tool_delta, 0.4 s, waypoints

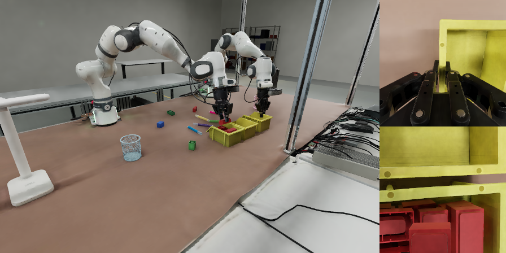R 187 386 989, 18 96 -22, 58 -28 -77, 31. L 465 433 1186, 4 99 -16, -79 -7 -61, 10. Camera 505, 0 40 92, 100 0 0

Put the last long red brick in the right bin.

R501508496501499500469 L500500500500500500490
